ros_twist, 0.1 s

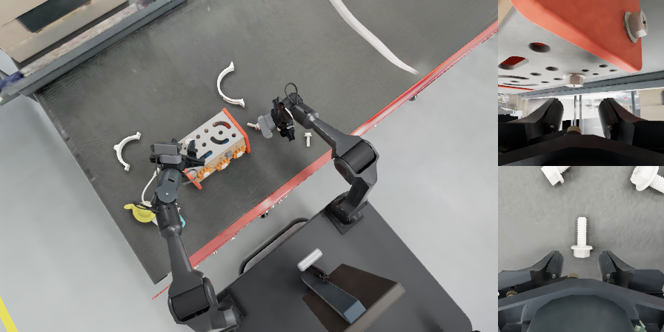R 388 -304 50, 9 -6 -99, -95 30 -10, 40. L 505 35 199, 62 -61 -49, 70 72 -1, 38. Camera 165 47 1021, 18 -15 -97, -64 -77 1

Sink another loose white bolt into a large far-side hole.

right_twist: {linear: {x: 0.000, y: 0.000, z: 0.000}, angular: {x: 0.00, y: 0.00, z: 0.00}}
right_gripper: {position: 0.041}
left_twist: {linear: {x: 0.060, y: 0.137, z: 0.035}, angular: {x: -0.04, y: -0.04, z: 0.28}}
left_gripper: {position: 0.039}
